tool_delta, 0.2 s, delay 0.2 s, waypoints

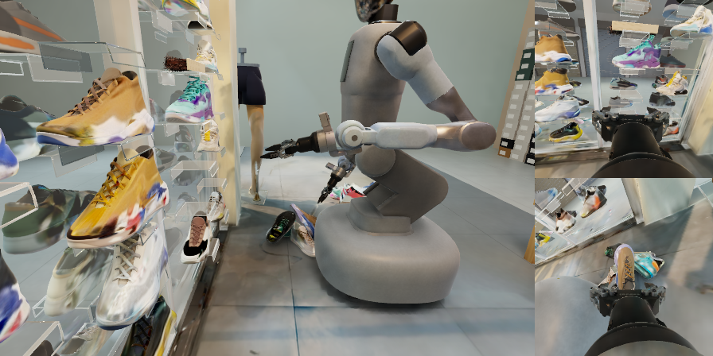R 304 639 1527, -56 74 -37, -1 44 90, 103. L -17 209 936, -96 24 15, 14 -2 99, 103. Camera 831, 0 30 95, 100 0 0

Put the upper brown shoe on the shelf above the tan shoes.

R499500522500501500500
